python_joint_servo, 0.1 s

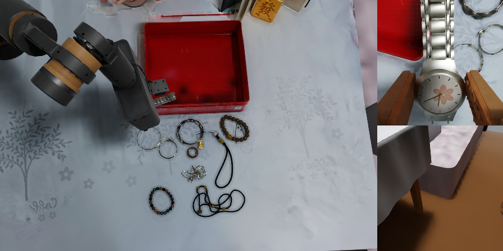R joints 111 -85 67 140 -27 -57 -158, 352 -427 95, 93 0 -38, 0 -100 2, 72. L joints -34 96 -24 -66 -66 106 -59, 537 134 130, 15 -2 -99, -10 -99 1, 28. Camera 501 -93 762, 15 22 -96, 90 -44 3
right.servo_j([1.943, -1.480, 1.173, 2.445, -0.476, -0.996, -2.764])
right.gripper.move(0.072)
left.servo_j([-0.599, 1.671, -0.424, -1.151, -1.154, 1.842, -1.031])
left.gripper.move(0.028)

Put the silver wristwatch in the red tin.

left.servo_j([-0.669, 1.640, -0.439, -1.041, -1.197, 1.828, -0.800])
left.gripper.move(0.000)
